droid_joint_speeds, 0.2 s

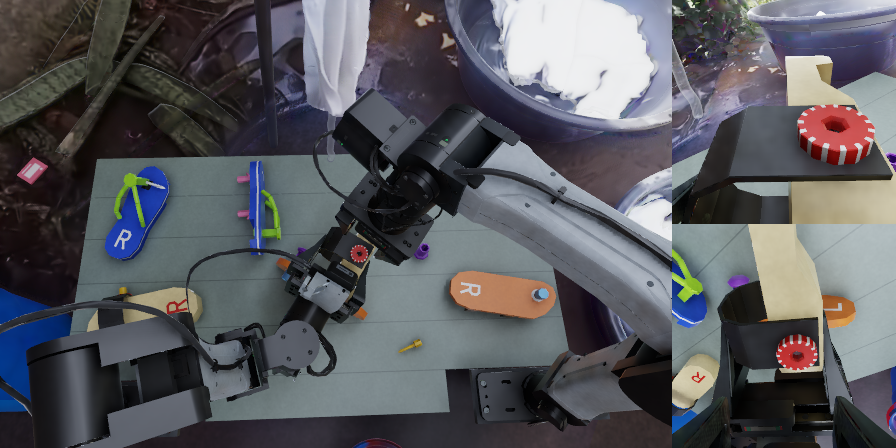R joints 46 101 92 -73 -14 84, 218 -55 317, -8 26 -96, -61 -77 -16, 51. L joints -75 117 31 74 -44 -2, 218 -27 228, 85 -50 -15, -52 -85 -11, 75. Camera 55 3 883, 31 -3 -95, -3 -100 2

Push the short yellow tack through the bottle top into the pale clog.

[-0.07, -0.09, -0.15, 0.03, -0.06, -0.80, 0.47, 0.00, 0.00, 0.00, 0.00, 0.00, 0.00, 0.65]
